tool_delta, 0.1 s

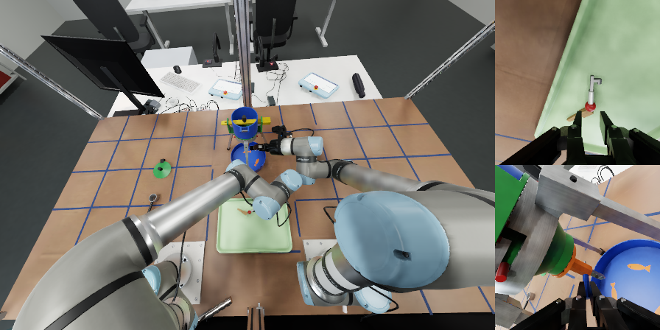R -8 632 381, -83 48 29, 56 75 36, 8. L -5 747 91, -43 88 -20, 42 0 -91, 25. Camera 813, -5 91 41, 100 5 0

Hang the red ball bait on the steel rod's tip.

R500500500500500500492 L511502529500501501501
